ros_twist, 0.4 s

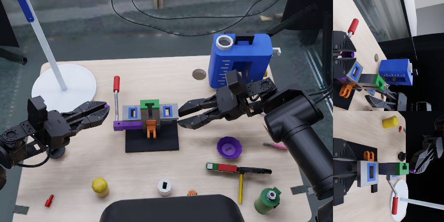R 521 -73 72, 0 88 -47, 100 0 0, 26. L 526 147 131, 58 -76 -30, -80 -59 -6, 11. Camera 19 0 906, 54 -3 -84, -5 -100 0

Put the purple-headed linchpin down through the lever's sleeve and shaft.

right_twist: {linear: {x: 0.000, y: 0.000, z: 0.000}, angular: {x: 0.00, y: 0.00, z: 0.00}}
right_gripper: {position: 0.028}
left_twist: {linear: {x: -0.001, y: -0.050, z: -0.056}, angular: {x: -0.42, y: 0.03, z: 0.33}}
left_gripper: {position: 0.000}
